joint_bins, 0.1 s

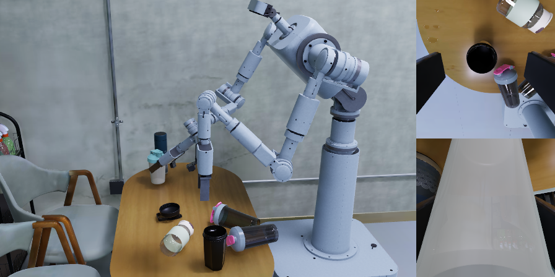R joints -17 81 39 -69 -23 71 -94, 617 -291 89, 64 -40 -65, 53 85 1, 82. L joints -155 -88 103 -114 -7 131 -16, 454 412 297, 2 2 -100, -2 -100 -2, 88. Camera 590 1770 985, -10 -93 -34, -99 11 0

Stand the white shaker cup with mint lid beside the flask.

128 128 128 129 128 127 128 119 128 128 128 128 128 128 128 254
